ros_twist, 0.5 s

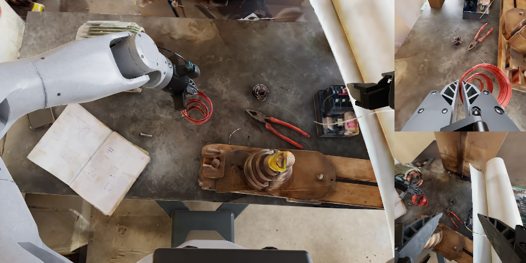R 349 -285 373, 54 19 -82, 31 -95 -1, 70. L 424 39 117, 9 -51 -86, -98 -18 1, 4. Camera 110 25 904, 25 0 -97, 2 -100 0

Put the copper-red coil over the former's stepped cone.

right_twist: {linear: {x: 0.022, y: 0.190, z: 0.004}, angular: {x: 0.14, y: -0.54, z: 0.79}}
right_gripper: {position: 0.070}
left_twist: {linear: {x: -0.016, y: 0.022, z: 0.162}, angular: {x: -0.86, y: 0.26, z: 0.15}}
left_gripper: {position: 0.000}
